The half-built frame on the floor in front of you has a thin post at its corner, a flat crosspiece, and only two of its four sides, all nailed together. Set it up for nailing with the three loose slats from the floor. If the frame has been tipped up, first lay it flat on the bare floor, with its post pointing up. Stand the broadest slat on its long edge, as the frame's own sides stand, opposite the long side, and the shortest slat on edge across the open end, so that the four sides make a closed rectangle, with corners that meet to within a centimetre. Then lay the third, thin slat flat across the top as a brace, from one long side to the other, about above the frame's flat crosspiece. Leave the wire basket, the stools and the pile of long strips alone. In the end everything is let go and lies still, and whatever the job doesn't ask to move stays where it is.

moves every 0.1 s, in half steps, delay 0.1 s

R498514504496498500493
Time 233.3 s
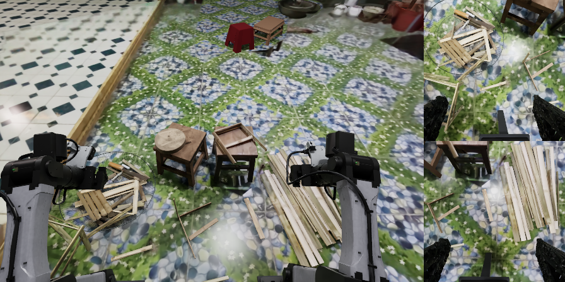C548 R582653342498590545600501502094 L405652338498589546600502502094

R496528506492496499493
R493554514488494497493
R490574521486492497500
R492572523488492495500
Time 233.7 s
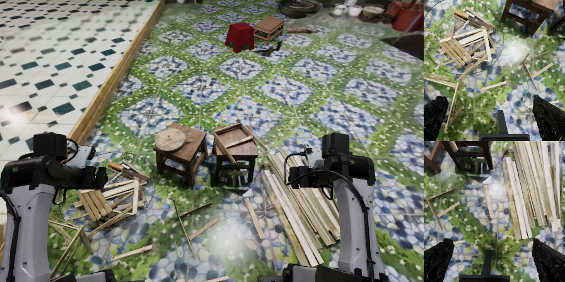C548 R580659342497592540600502503086 L405652338498589546600502502094

R494572528492492495500
R494570530496494496500
R492578531496494496500
R496554528500494496500
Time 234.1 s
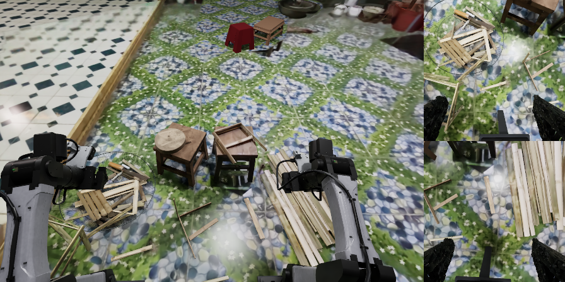C548 R578674344496595531600501507085 L405652338498589546600502502094

R496554530500496496494
R496558532502496496494
R492578529498494496500
R494560524
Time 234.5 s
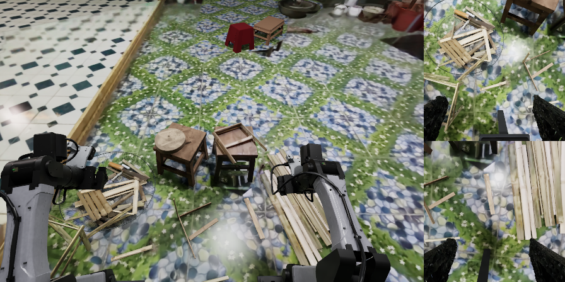C548 R577685347496596529600501510080 L405652338498589546600502502094

R494556528500498496500
R494558532502498496500
R492578529498498498500
R494560524
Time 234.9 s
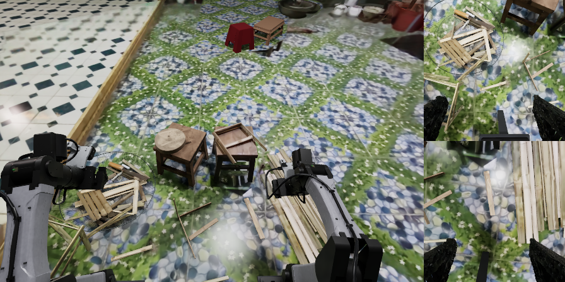C548 R576693349497596527599500512080 L405652338498589546600502502094

R494558526498500498494
R494560530500498498494
R490580527
R495564520
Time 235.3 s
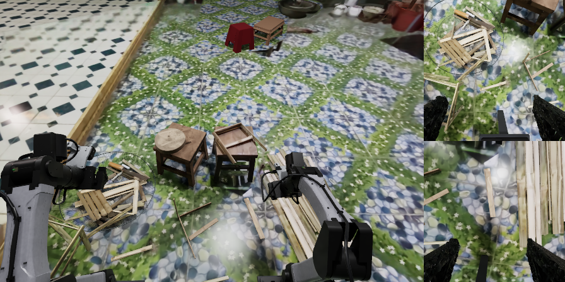C548 R575704352497597525599500514075 L405652338498589546600502502094

R492560522498500498500
R492562529
R490580527498498498500
R493564516
